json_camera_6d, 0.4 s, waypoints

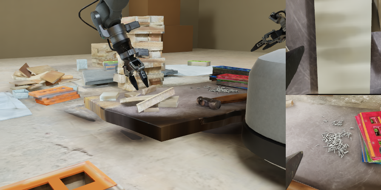R 448 -176 1084, -53 46 71, 73 -18 66, 101. L -1 -23 1018, 42 90 9, 36 -8 -93, 101. Camera 260, -1 -97 -23
{"right": {"position": [0.448, -0.176, 1.084], "rotation": [-0.426, -0.872, 0.241, 0.731, -0.175, 0.659], "gripper": 0.101}, "left": {"position": [-0.001, -0.023, 1.018], "rotation": [0.833, -0.422, 0.359, 0.361, -0.079, -0.929], "gripper": 0.101}}

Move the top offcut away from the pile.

{"right": {"position": [0.448, -0.176, 1.084], "rotation": [-0.426, -0.872, 0.241, 0.731, -0.175, 0.659], "gripper": 0.101}, "left": {"position": [0.006, 0.010, 1.016], "rotation": [0.825, -0.429, 0.367, 0.369, -0.083, -0.926], "gripper": 0.101}}
